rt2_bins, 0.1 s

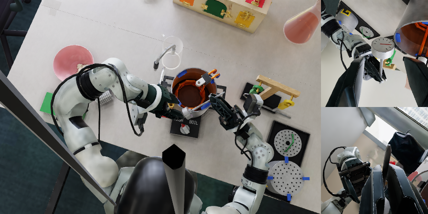R 293 -39 220, 27 86 43, 59 20 -78, 5. L 233 34 216, 12 -70 -70, 72 55 -43, 45. Camera 87 24 936, 18 7 -98, 38 -92 0

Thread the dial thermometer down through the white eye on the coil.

0 128 128 128 128 128 128 255 128 125 125 130 128 128 111
